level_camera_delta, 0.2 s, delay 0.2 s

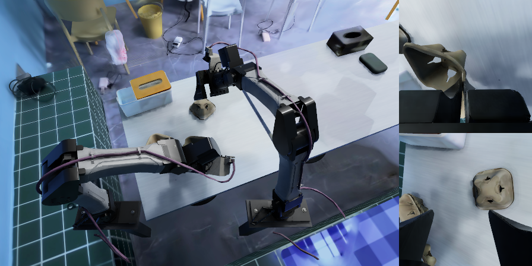R 25 703 568, -63 69 35, 74 40 54, 86. L -11 745 306, 32 87 37, -9 42 -90, 1. Camera 858, 1 87 49, 100 -1 0

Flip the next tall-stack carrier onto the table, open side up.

R495528535518486463501 L505516490505498522499
